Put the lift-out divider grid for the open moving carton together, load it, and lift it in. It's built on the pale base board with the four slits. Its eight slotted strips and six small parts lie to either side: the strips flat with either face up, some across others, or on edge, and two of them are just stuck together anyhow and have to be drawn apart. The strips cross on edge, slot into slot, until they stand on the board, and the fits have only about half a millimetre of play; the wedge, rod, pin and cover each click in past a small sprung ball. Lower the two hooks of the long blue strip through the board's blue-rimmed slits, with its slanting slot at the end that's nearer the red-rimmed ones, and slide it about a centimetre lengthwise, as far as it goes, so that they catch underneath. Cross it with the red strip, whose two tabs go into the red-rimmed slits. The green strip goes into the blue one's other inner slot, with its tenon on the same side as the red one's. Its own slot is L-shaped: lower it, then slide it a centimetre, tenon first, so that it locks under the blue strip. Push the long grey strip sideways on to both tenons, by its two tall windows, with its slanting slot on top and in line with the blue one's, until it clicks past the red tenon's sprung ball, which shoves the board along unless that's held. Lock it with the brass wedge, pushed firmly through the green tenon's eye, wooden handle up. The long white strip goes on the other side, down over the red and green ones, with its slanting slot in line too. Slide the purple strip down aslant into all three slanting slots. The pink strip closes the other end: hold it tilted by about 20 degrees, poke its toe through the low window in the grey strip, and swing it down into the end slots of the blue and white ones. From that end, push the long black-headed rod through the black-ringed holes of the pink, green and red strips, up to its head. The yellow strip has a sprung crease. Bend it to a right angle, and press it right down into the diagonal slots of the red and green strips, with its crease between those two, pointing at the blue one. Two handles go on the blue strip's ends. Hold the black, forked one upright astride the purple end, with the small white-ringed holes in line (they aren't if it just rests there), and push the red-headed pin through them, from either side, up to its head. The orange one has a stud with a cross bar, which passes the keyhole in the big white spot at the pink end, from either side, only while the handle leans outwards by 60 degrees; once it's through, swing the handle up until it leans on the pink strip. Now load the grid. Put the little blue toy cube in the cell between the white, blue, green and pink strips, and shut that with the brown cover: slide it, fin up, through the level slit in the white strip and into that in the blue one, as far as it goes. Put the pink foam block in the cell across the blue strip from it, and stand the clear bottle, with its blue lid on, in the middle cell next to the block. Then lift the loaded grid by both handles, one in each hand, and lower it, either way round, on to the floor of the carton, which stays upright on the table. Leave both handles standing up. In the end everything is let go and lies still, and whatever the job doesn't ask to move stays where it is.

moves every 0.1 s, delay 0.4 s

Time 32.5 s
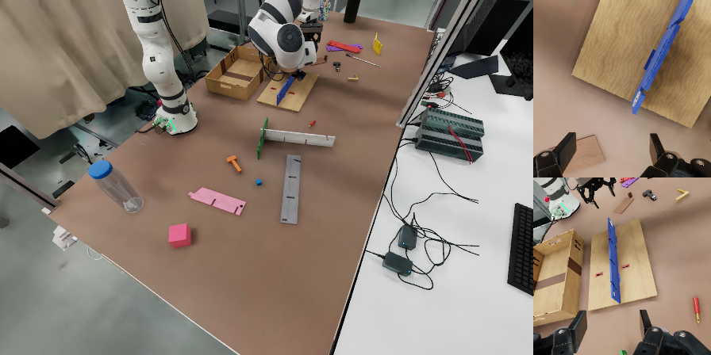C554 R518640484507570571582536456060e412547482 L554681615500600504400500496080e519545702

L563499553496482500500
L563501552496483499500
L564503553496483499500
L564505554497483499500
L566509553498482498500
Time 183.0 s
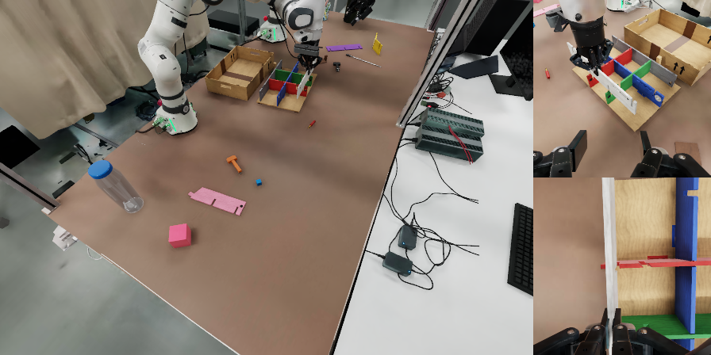C554 R550684556501600499407502537007e442574521 L601640601436571470458500591060e551560688

R499498499
hold
hold
hold
hold
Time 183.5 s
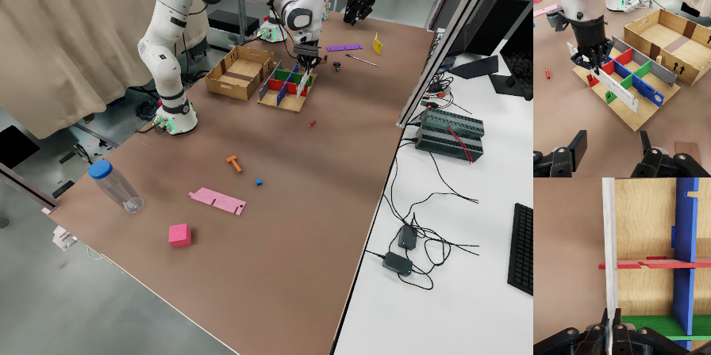C554 R549683556501600500407502536007e441573521 L601640601436571470458500591060e551560688

hold
R501502501
R502503501
R502504501
R502505500
R502506500
R503506500
R503506501
R504505501
R504505501
R503505501
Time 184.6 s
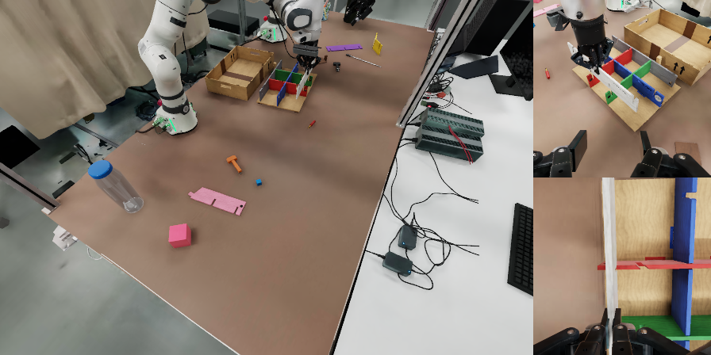C554 R548683556501600500407501536007e441572520 L601640601436571470458500591060e551560688

R503506500
R503506500
R503506500
R502505500
R502504500
R502503500
R502502500
R502502500
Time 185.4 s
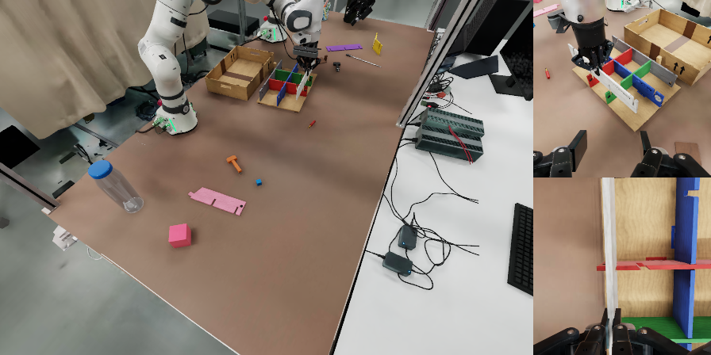C554 R549685556501600500407501536007e441573520 L601640601436571470458500591060e551560688

R502501500
R502501500
R502501501
hold
hold
hold
R502499501
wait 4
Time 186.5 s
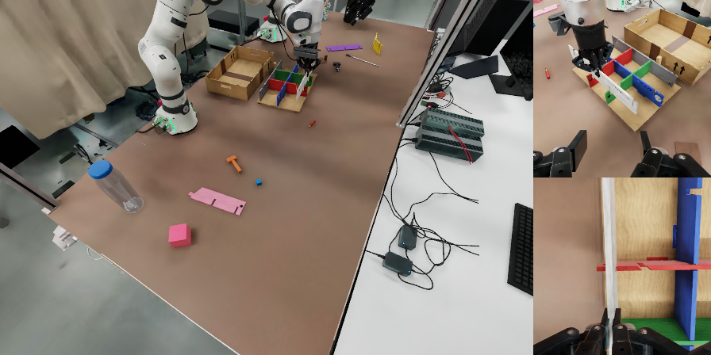C554 R549686556501600500407501536007e442573521 L601640601436571470458500591060e551560688

R500503500
R500507499
R500510499
R500513499
R500513500
R501513501
R501509501
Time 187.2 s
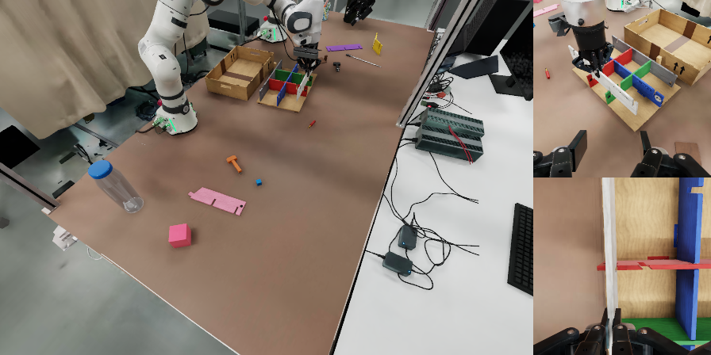C554 R549687556501600500407501536007e442574521 L601640601436571470458500591060e551560688

R501505501
R500502501
hold
hold
hold
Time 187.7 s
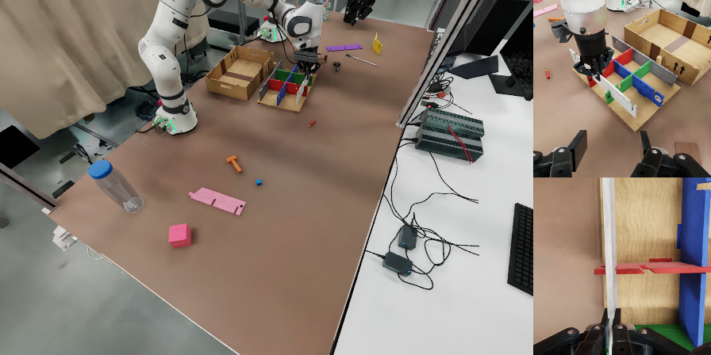C554 R549691556501600499407501536007e443576522 L601640601436571470458500591060e551560688

hold
hold
hold
R498501500
R498502501
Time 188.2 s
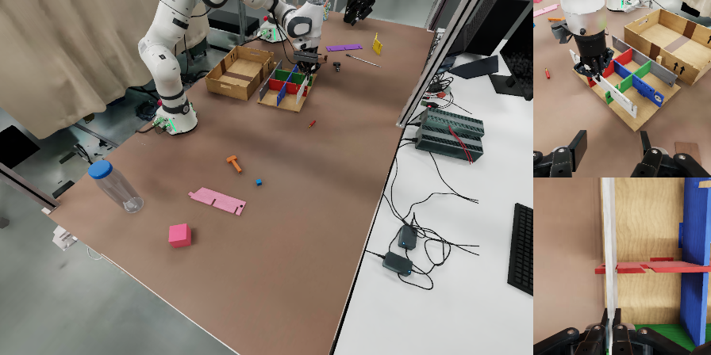C554 R550691556501600500407501536007e444576522 L601640601436571470458500591060e551560688

R498503501
R498503501
R498503501
R498503501
R498503501
R498503501
R498503501
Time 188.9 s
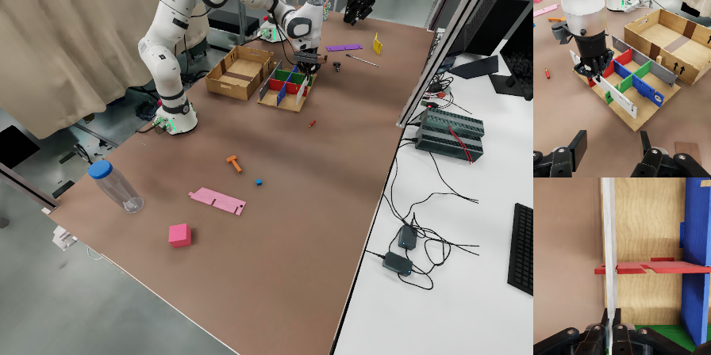C554 R550692556502600500407502536007e444576522 L601640601436571470458500591060e551560688

R498503500
R499504500
R499504500
R500503499
R500503500
R500503500
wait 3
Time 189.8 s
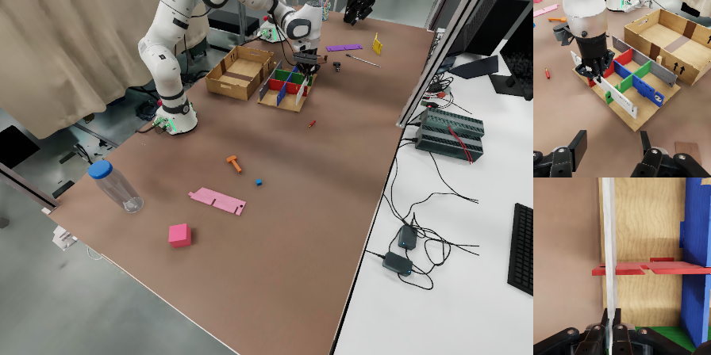C554 R549693556502600500407502536007e444576522 L601640601436571470458500591060e551560688

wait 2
R500505499
R500510499
R500515499
R500518499
R501516499
R501513499
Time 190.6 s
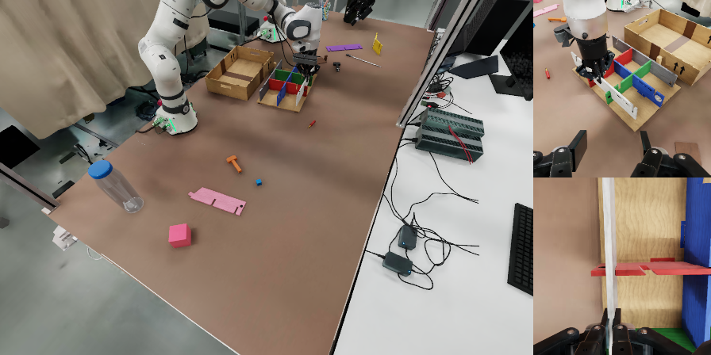C554 R549694556502600500407501536007e444577522 L601640601436571470458500591060e551560688

R501508499
R501503499
R501502499
R501502499
R501502499
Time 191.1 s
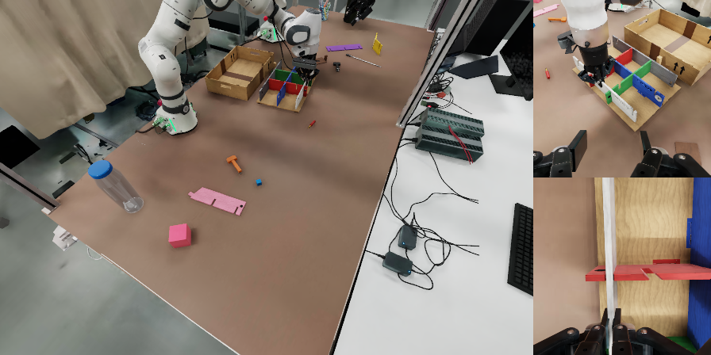C554 R549700556501600500407501536007e445579523 L601640601436571470458500591060e551560688

R501502499
R501502499
R501502499
R501502499
R501502499
R501502499
R501502499
R501502499
R501502499499500501519 L502502504507493500520
R501502499499500501519 L504504508514486501520
R501484499499500501519 L506506513519481500518
R501465500499500501510 L506506517522478500508
R500465500 L506506522522477500500
R498470498 L506506525522476499500
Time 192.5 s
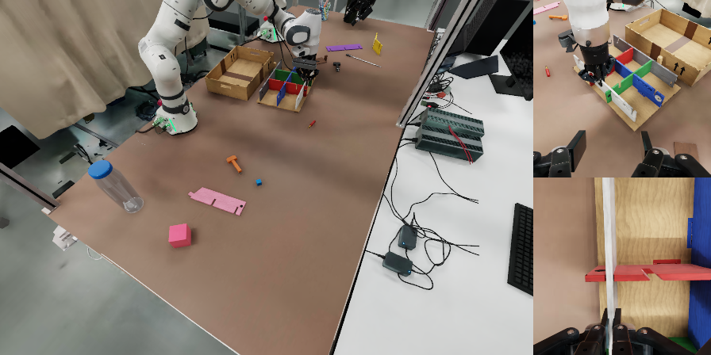C554 R549700556501600500407501536011e445579523 L601640602436571471455497589067e551560688

R495480495 L506507529521475499500
R494488493 L506508532521474499500
R494492493 L507510535520474499500
R494492493 L507511538520473499500
R495492494 L508513540519473498500
